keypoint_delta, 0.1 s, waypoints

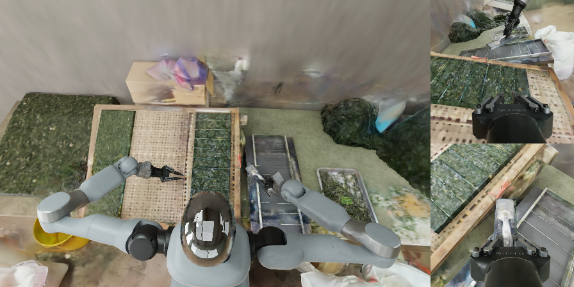R 281 1198 522, -26 80 55, 79 -15 59, 18. L -172 1157 515, 84 54 8, 0 14 -99, 19. Camera 1388, 1 84 54, 100 -1 0

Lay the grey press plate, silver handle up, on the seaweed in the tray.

R526502498518498512489503491 L500500499501502497500500506
